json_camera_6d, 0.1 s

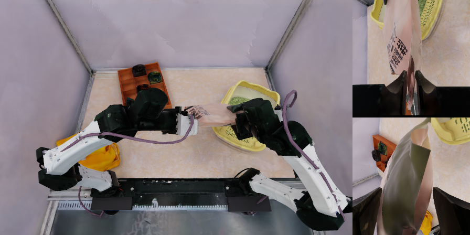R 217 -4 734, -2 -32 95, 29 91 31, 74. L 33 13 667, 84 3 55, -4 100 0, 10. Camera 970, -3 -50 -87
{"right": {"position": [0.217, -0.004, 0.734], "rotation": [0.958, -0.276, -0.076, 0.286, 0.908, 0.307], "gripper": 0.074}, "left": {"position": [0.033, 0.013, 0.667], "rotation": [0.545, 0.022, -0.838, -0.037, 0.999, 0.002], "gripper": 0.010}}

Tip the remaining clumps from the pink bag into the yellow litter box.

{"right": {"position": [0.269, -0.013, 0.696], "rotation": [0.988, -0.027, -0.150, 0.089, 0.900, 0.426], "gripper": 0.033}, "left": {"position": [0.094, 0.008, 0.693], "rotation": [0.448, 0.182, -0.875, -0.293, 0.955, 0.048], "gripper": 0.000}}
